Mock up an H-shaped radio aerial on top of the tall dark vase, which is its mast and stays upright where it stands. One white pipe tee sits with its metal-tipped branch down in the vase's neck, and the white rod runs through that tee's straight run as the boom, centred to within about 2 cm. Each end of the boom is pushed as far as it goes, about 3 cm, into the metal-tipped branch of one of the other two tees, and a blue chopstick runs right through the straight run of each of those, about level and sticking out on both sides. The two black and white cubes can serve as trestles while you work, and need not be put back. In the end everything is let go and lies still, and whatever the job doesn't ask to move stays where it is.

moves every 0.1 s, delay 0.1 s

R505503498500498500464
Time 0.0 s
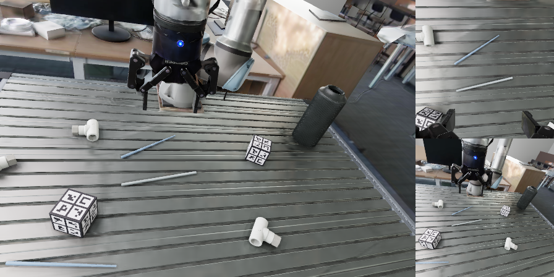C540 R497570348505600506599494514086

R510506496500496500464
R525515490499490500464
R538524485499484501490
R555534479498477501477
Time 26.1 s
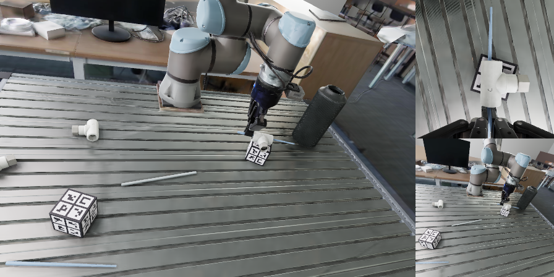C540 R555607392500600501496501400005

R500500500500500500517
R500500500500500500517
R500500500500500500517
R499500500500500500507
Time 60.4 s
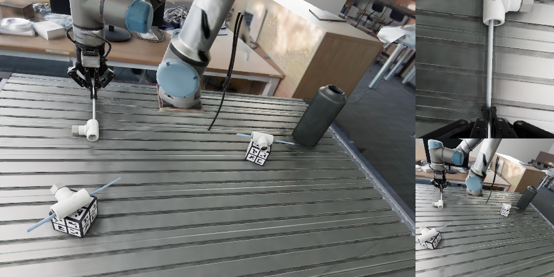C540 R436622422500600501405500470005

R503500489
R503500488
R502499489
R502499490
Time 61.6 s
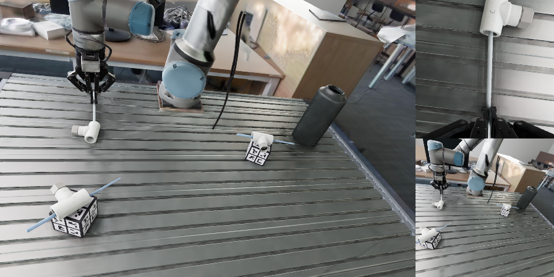C540 R438622417500600501405500470005

R502500501500502500495
R505500502500504500495
R508500503499507500495
R511501505499509500495
R513501505499511500495
R514501505500512500495
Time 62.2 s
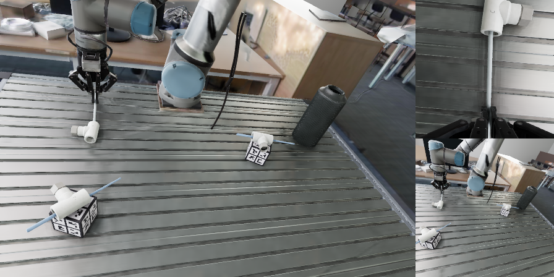C540 R439622417500600501403500475005

R513501504500511500495
R513501502500511500495
R510501498500508500495
R508501495500505500495
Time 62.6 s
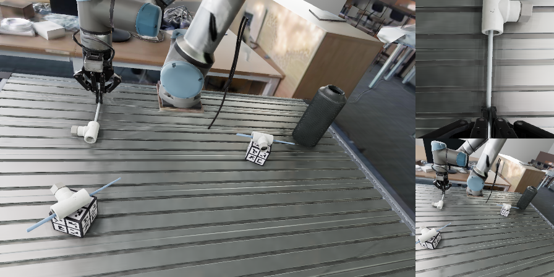C540 R442622418500600500401500484005

R506501492
R505501491
R503501492
R502501493
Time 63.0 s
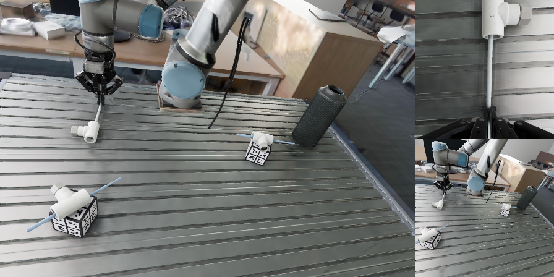C540 R443622416499600500401500487005

R501500495
R501500496
R501500498
hold
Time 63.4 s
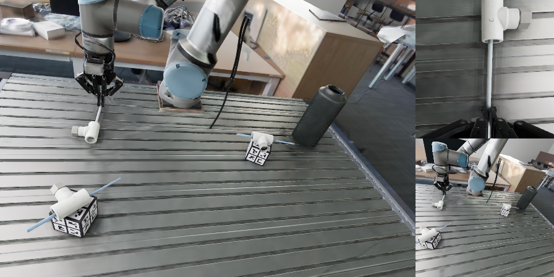C540 R444622415500600500401500487005

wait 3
R500500495500499500495
R499500491500497500495
R501500483500497500495
R502500476
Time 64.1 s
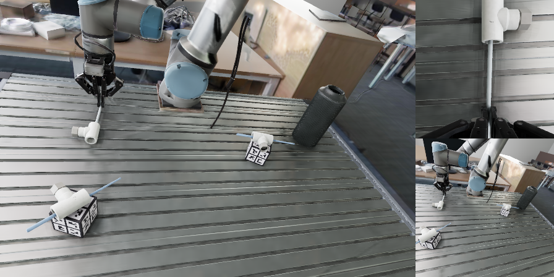C540 R444622414500600500401500486005

R504500470
R505500465
R506500463
R507500462
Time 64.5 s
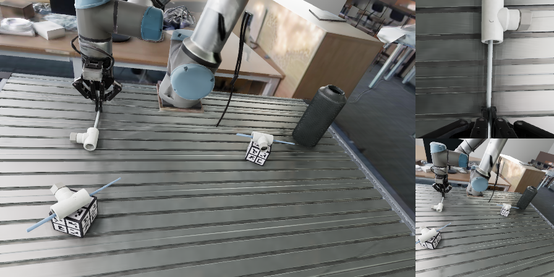C540 R444622408500600500401500485005

R506500465
R506500468
R505500475
R504500480
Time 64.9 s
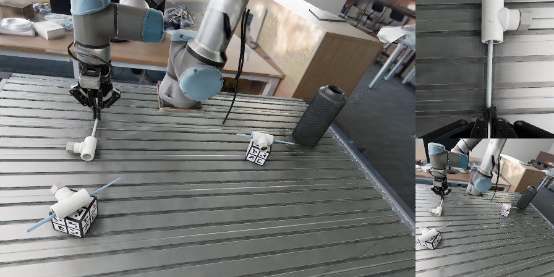C540 R446622399500600500401500484005

R502500485
R502500489
R501500493
R500500495
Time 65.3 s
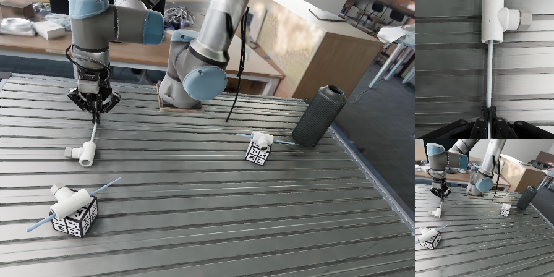C540 R446623394500600500401500484005

R500500497
hold
hold
hold
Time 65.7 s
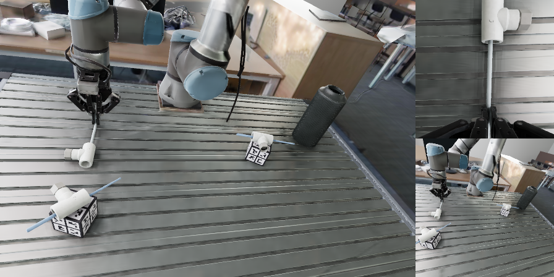C540 R447623394500600500401500484005

hold
R500499500
R501498501
R502498498
R502498495
R502499493
R502499491
R502500492
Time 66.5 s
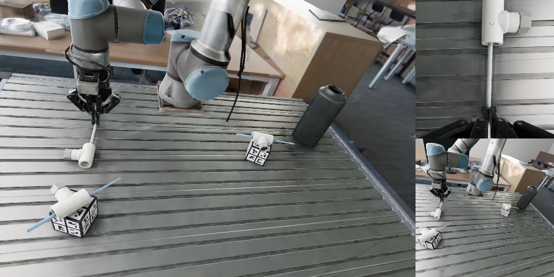C540 R447622392499600500401499484005

R502500493
R502500495
R501500497
R501500498
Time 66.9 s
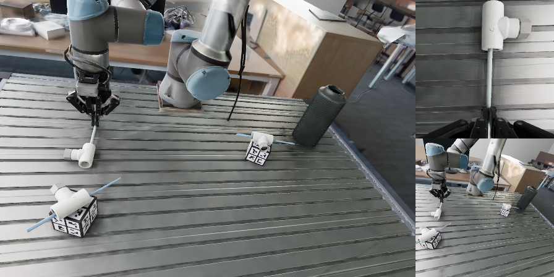C540 R447622391499600500401500484005

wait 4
R501501495
R502501491
R503500482
R505500474
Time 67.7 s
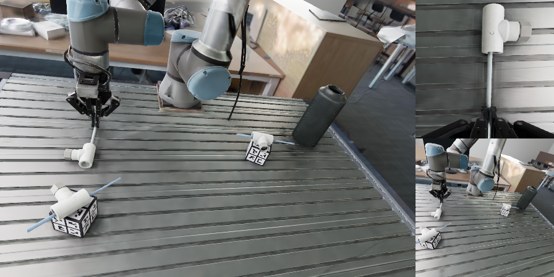C540 R448622389500600500401500484005

R506500467
R507500463
R507500464
R506500466
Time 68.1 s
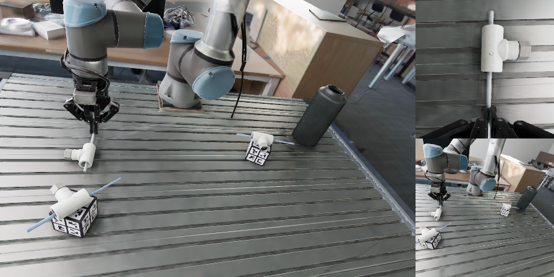C540 R448622383500600500401500484005

R505500472
R504500477
R503500483
R502500488
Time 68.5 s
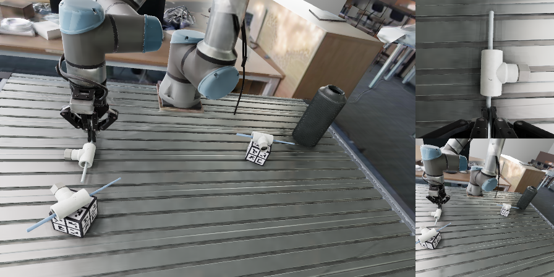C540 R450622375500600500401500484005

R501500492
R501500495
R500500497
hold
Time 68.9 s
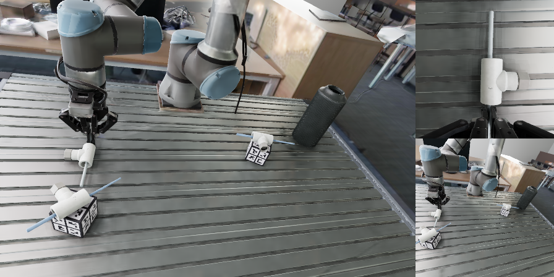C540 R450622373500600500401500484005

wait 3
R500495500
R500491500
R500479500
R500468500
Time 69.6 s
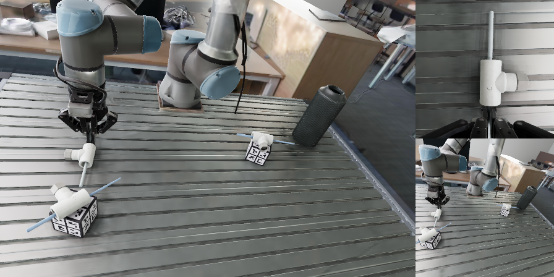C540 R450621372500600500401500484005

R499461497500505500495
R498457495500510500495
R496462490500522500495
R493468485500532500495
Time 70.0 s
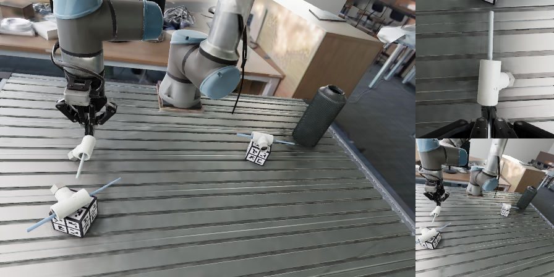C540 R450613372500600501401500488005

R490478479499546500495
R488485474499556500495
R486491470499564500495
R485495468500569500495
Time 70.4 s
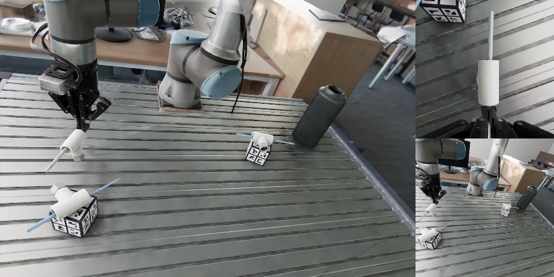C540 R447607367500600500403500522005

R484497467500572500495
R484497466500573500495
R484498466500573500495
R483498466500573500495
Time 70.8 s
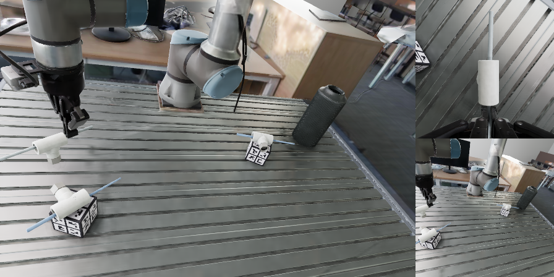C540 R443606359500600500432499573005

R483498466499573500495
R483498466499573500495
R484498467499572500495
R485498467500571500495
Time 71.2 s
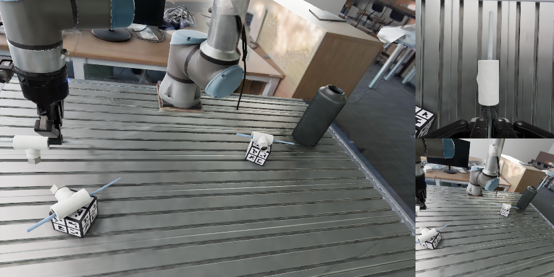C540 R439605351499600500487500599005

R486498470500564500495
R488499473500558500495
R492501476500547500495
R496503479500539500495
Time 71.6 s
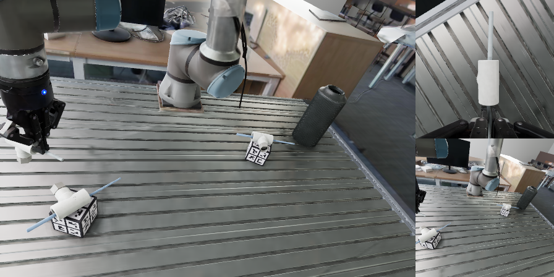C540 R435605344499600500541500591005

R503506481500526500495
R510509482500517500495
R514508483500509500495
R517507484500505500495
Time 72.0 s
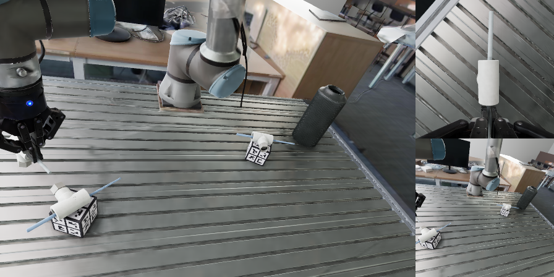C540 R435606339499600500563500578005

R515504486
R513502489
R510501492
R508501494
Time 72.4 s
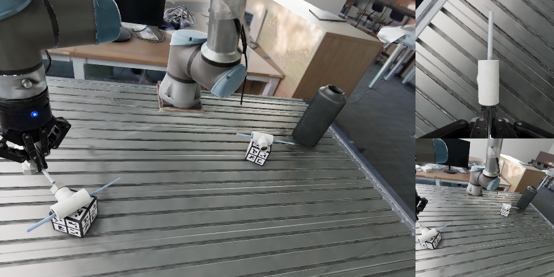C540 R439607335499600500565500576005

R505500496
R504500497
R502500498
hold
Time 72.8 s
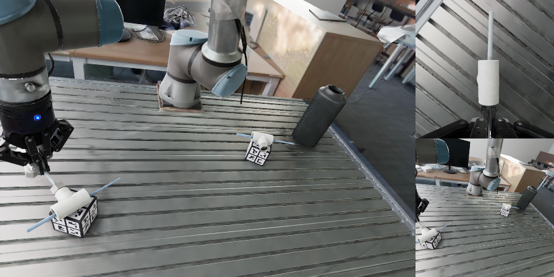C540 R440607334499600500565500576005

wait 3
R502500499
R505500497
R506501496
R507501495
R507501495
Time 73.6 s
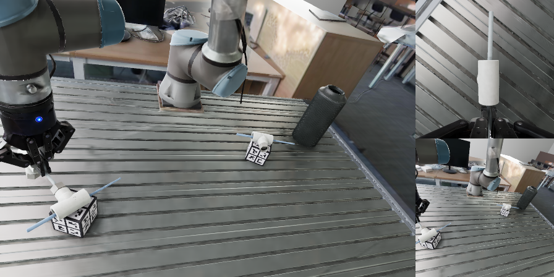C540 R441607333499600500565500576005

R507502494
R506501495
R506501495
R504500496
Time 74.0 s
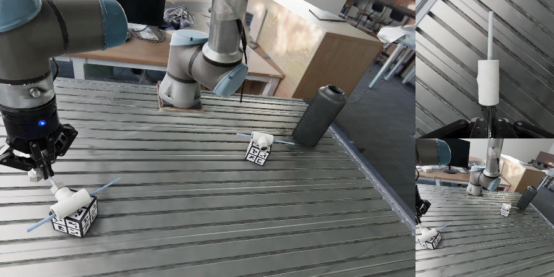C540 R443608332500600500565500576005

R503500497
R502500498
hold
hold
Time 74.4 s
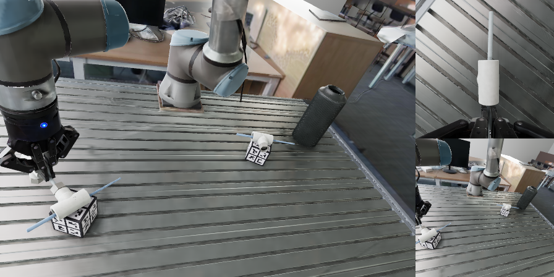C540 R444608331499600500565500576005

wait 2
R503499498
R505499496
R508499494
R510500492
R510500493
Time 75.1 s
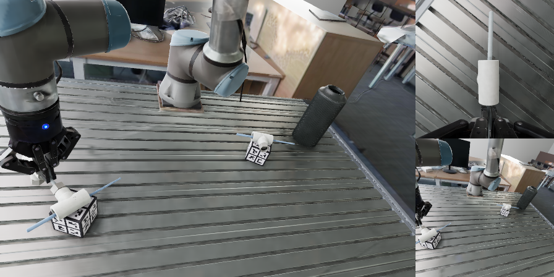C540 R445607330499600500565500576005

R509500494
R507500495
R505500496
R504500497
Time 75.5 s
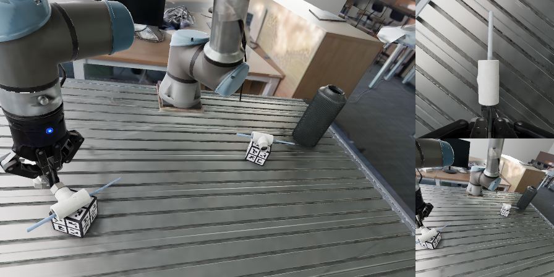C540 R447607328499600500565500576005

R503500498
R502500499
hold
hold
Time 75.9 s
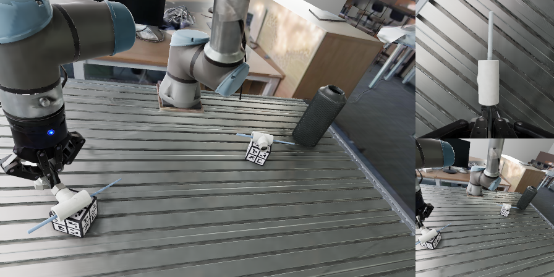C540 R448607327499600500565500576005

hold
R500498501
R500495501
R501486501500498500495
R501478501
R506473502499491500495
R511472503499485500495
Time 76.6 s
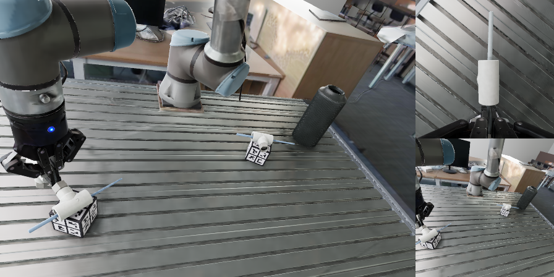C540 R448605328500600501564500577005

R518475506500474500495
R525478508500466500495
R530481510500458500495
R535484512500452500495
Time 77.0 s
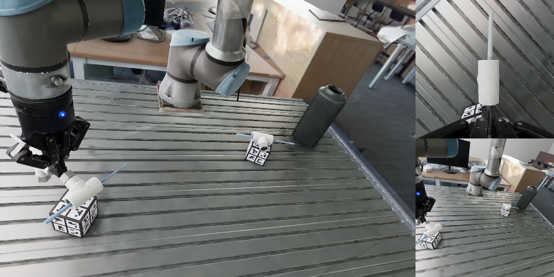C540 R452599329500600500549500587005

R537485513500449500495
R539486514500447500495
R540486514500446500495
R540487515500445500495
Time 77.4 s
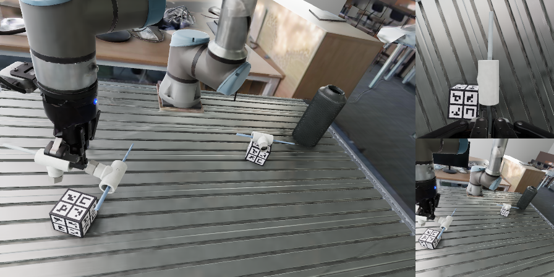C540 R461595331500600500509500600005

R540487514500445500495
R540487514500445500495
R540488514500445500495
R540489513500445500495
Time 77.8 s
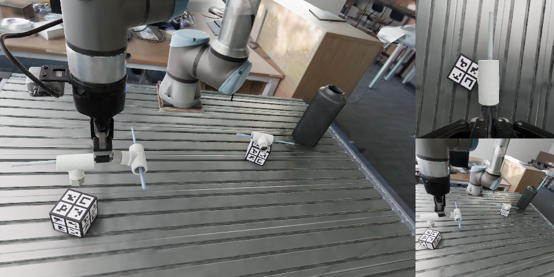C540 R470592334499600500464500593005

R541490513500445500495
R541491512500446500495
R542492512500446500495
R542494511500446500495
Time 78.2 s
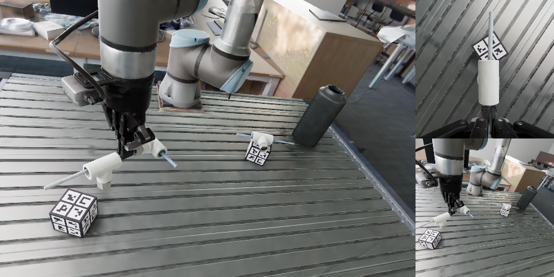C540 R480590337499600500426500568005

R542495511500445500495
R542497510500445500495
R543498509500445500495
R543499508500445500495
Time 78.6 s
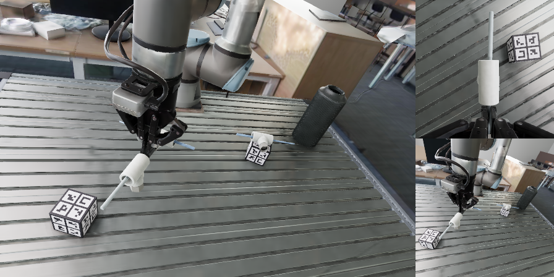C540 R490589339500600500404500528005

R543499507500445500495
R543499507500446500495
R544500506500446500495
R544500505500446500495
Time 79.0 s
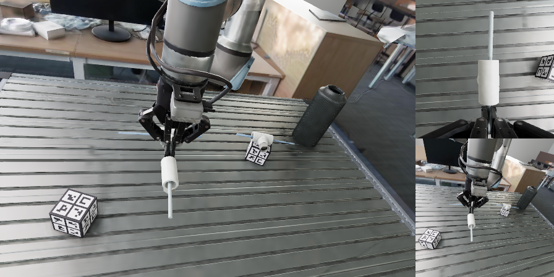C540 R500588340500600500401500488005

R544500504500445500495
R544500503500445500495
R544500502500445500495
R543501500500445500495
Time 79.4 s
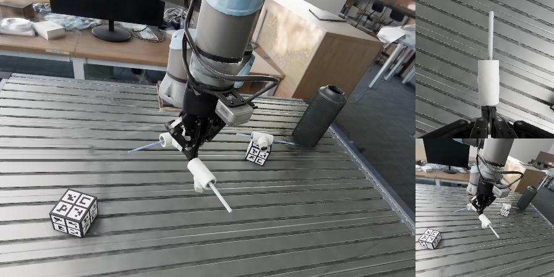C540 R512588341500600500420500440005

R543502499500445500495
R543503498500445500495
R542505497500445500495
R542507496500446499495
